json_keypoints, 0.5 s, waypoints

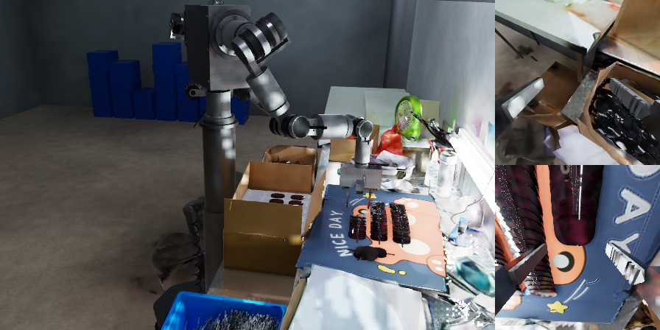R 394 -497 197, 0 0 -100, -84 55 0, 68. L 509 432 291, 75 1 -67, -1 -100 -3, 78. Base. Camera -563 -1798 923, 35 87 -34, 93 -37 0
{"right": {"points": [393.1, -497.0, 317.1, 430.6, -521.2, 197.3, 356.8, -473.0, 196.9]}, "left": {"points": [419.7, 430.5, 370.5, 508.8, 382.8, 289.4, 509.8, 480.7, 291.9]}, "base": [0.0, 0.0, 0.000]}

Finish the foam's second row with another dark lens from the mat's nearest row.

{"right": {"points": [391.0, -502.0, 284.5, 427.9, -526.5, 164.8, 356.5, -477.4, 164.1]}, "left": {"points": [419.6, 430.4, 370.4, 508.9, 382.8, 289.3, 509.7, 480.7, 292.0]}}
